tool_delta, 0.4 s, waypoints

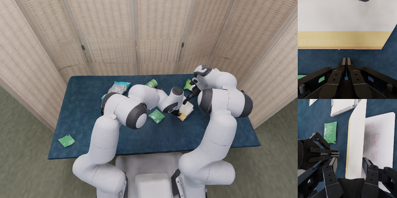R 294 1058 697, -61 75 -25, 50 61 62, 51. L 207 1121 619, 6 100 6, 73 0 -69, 1. Camera 1165, 1 83 56, 100 -2 0

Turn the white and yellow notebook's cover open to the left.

R502471503481490495499 L443496446500500500499
